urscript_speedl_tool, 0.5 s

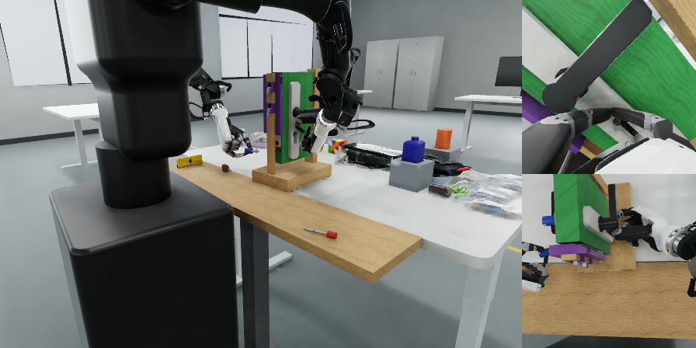R 103 167 1003, -70 1 71, 51 71 50, 0, tips -3 128 199, -4 148 204, -13 120 143, -34 125 145, -52 130 146. L -45 263 1104, 83 55 2, -38 60 -71, 17, tips 11 117 205, 12 155 209, 20 120 144, 41 126 145, 59 131 145. Camera 348, 0 30 95, 100 1 0

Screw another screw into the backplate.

speedl(in_tool([0.000, 0.000, 0.000, 0.00, 0.00, 0.00]), a=5) # right
rq_move(255) # right
set_thumb([0.000, 0.000, 0.000]) # right
set_index([0.000, 0.000, 0.000]) # right
set_middle([0.000, 0.000, 0.000]) # right
set_ring([0.000, 0.000, 0.000]) # right
set_little([0.000, 0.000, 0.000]) # right
speedl(in_tool([0.027, -0.035, 0.038, -0.08, 0.17, 0.39]), a=5) # left
rq_move(255) # left
set_thumb([0.000, 0.000, 0.000]) # left
set_index([0.000, 0.000, 0.000]) # left
set_middle([0.000, 0.000, 0.000]) # left
set_ring([0.000, 0.000, 0.000]) # left
set_little([0.000, 0.000, 0.000]) # left
